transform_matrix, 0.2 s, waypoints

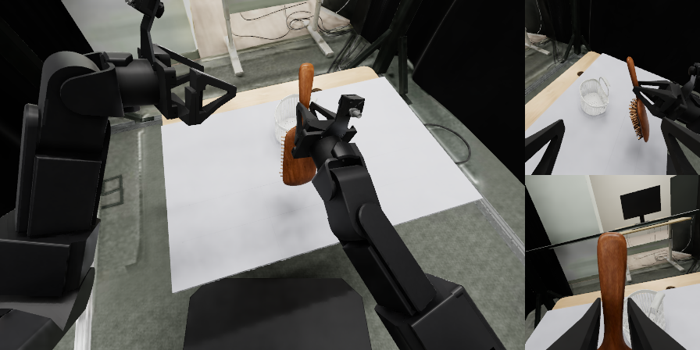R 547 -53 241, 96 27 1, 26 -94 -23, 26. L 524 110 327, 51 -76 -39, -76 -62 20, 99. Base. Camera 217 25 572, 49 2 -87, 0 -100 -2
right matrix: 0.047 0.262 0.964 0.547 -0.221 -0.938 0.266 -0.053 0.974 -0.225 0.013 0.241; gripper: 0.026
left matrix: 0.397 -0.761 0.514 0.524 -0.192 -0.616 -0.764 0.110 0.898 0.204 -0.390 0.327; gripper: 0.099
base: 0.000 0.000 0.000

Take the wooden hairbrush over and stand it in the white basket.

right matrix: -0.050 0.347 0.936 0.548 -0.222 -0.918 0.329 -0.038 0.974 -0.191 0.123 0.243; gripper: 0.000
left matrix: 0.388 -0.777 0.496 0.529 -0.205 -0.597 -0.775 0.098 0.898 0.199 -0.391 0.329
base: 0.000 0.000 0.001
